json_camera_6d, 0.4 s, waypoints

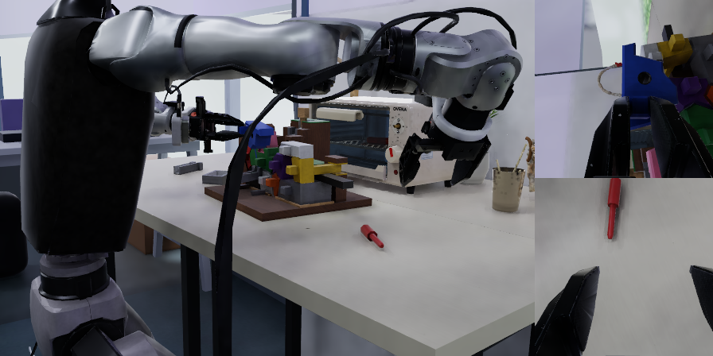R 201 1 674, -13 67 73, 98 -3 19, 63. L -50 -86 969, 92 14 -38, -3 96 29, 14. Camera 236, 0 -98 -19
{"right": {"position": [0.201, 0.001, 0.674], "rotation": [-0.149, -0.741, 0.654, 0.981, -0.026, 0.194], "gripper": 0.063}, "left": {"position": [-0.050, -0.086, 0.969], "rotation": [-0.402, 0.256, -0.879, -0.027, 0.956, 0.291], "gripper": 0.014}}

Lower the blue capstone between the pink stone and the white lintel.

{"right": {"position": [0.201, 0.001, 0.674], "rotation": [-0.150, -0.742, 0.654, 0.981, -0.027, 0.194], "gripper": 0.064}, "left": {"position": [-0.030, -0.093, 0.986], "rotation": [-0.323, 0.214, -0.922, -0.010, 0.973, 0.229], "gripper": 0.000}}
